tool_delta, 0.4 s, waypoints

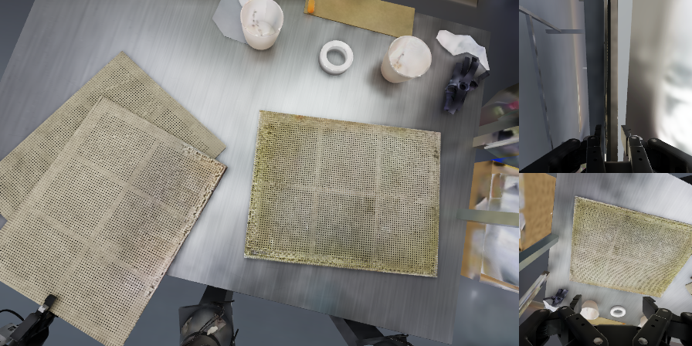R 437 263 -152, -3 87 49, -100 2 -9, 88. L -579 674 -299, 49 0 87, 0 -100 0, 31. Camera 686, 4 99 11, 100 -4 0

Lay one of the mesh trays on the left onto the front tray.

L502501524500500500500
